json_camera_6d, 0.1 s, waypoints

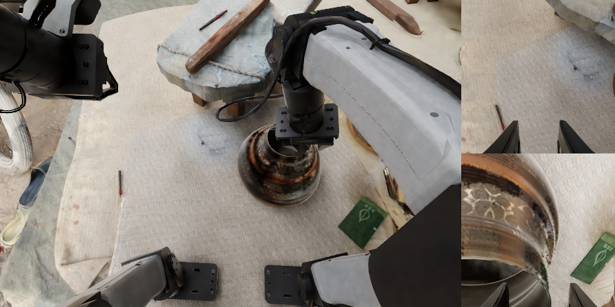R 158 -18 466, 32 45 83, 93 -1 -36, 41. L -190 -101 334, 6 -3 100, 100 5 -6, 28. Camera 579, -3 -44 -90
{"right": {"position": [0.158, -0.018, 0.466], "rotation": [0.155, -0.892, 0.424, 0.934, -0.007, -0.357], "gripper": 0.041}, "left": {"position": [-0.190, -0.101, 0.334], "rotation": [0.050, -0.998, -0.036, 0.997, 0.052, -0.057], "gripper": 0.028}}

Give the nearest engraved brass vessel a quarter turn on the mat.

{"right": {"position": [0.162, -0.019, 0.467], "rotation": [0.156, -0.907, 0.391, 0.938, 0.012, -0.346], "gripper": 0.040}, "left": {"position": [-0.192, -0.104, 0.327], "rotation": [0.057, -0.996, -0.065, 0.997, 0.061, -0.052], "gripper": 0.028}}
